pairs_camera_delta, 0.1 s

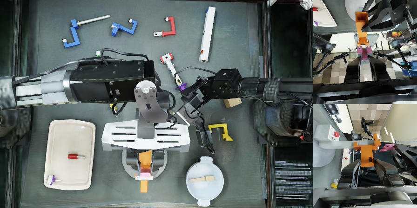R -23 106 519, -71 70 -9, 6 -6 -100, 36. L -23 138 417, -3 75 66, 100 2 2, 19. Camera 699, 5 -7 -100

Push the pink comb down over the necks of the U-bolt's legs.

R: position x=+3 y=+12 z=+2 rotation rx=+0.2 ry=+0.4 rz=-1.6 grip=-36 | L: position x=-1 y=+2 z=-1 rotation rx=+1.0 ry=+0.0 rz=+0.1 grip=-19
